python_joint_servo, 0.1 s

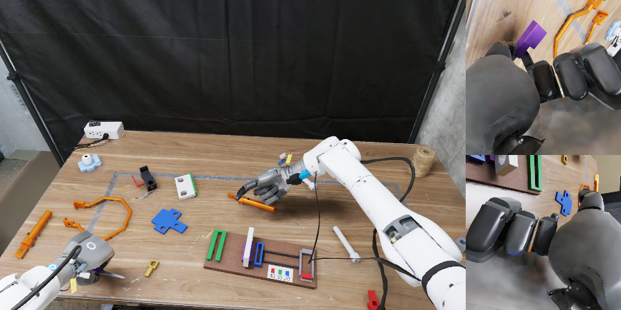R joints -9 -20 -40 -65 9 -44 61, 552 42 133, -67 69 -27, -45 -9 89, 46, tips -76 -136 231, -73 -193 232, -31 -138 134, -12 -143 127, 7 -146 125. L joints 121 54 -34 -126 62 -8 -6, 342 402 59, 16 32 -93, 98 -16 11, 11, tips -47 161 216, -49 180 218, -18 147 127, 0 152 117, 17 159 112. Camera -65 50 836, 75 2 -66, 4 -100 1
right.servo_j([-0.155, -0.345, -0.699, -1.133, 0.165, -0.767, 1.056])
right.gripper.move(0.046)
right.move_thumb(-0.076, -0.136, 0.231)
right.move_index(-0.073, -0.193, 0.232)
right.move_middle(-0.031, -0.138, 0.134)
right.move_ring(-0.012, -0.143, 0.127)
right.move_little(0.007, -0.146, 0.125)
left.servo_j([2.105, 0.946, -0.589, -2.203, 1.089, -0.134, -0.113])
left.gripper.move(0.011)
left.move_thumb(-0.047, 0.161, 0.216)
left.move_index(-0.049, 0.180, 0.218)
left.move_middle(-0.018, 0.147, 0.127)
left.move_ring(0.000, 0.152, 0.117)
left.move_little(0.017, 0.159, 0.112)

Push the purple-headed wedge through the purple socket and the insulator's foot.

right.servo_j([-0.157, -0.353, -0.770, -1.229, 0.182, -0.780, 1.040])
right.gripper.move(0.045)
left.servo_j([2.087, 0.983, -0.536, -2.252, 1.164, -0.114, -0.088])
left.gripper.move(0.000)
left.move_thumb(-0.047, 0.160, 0.216)
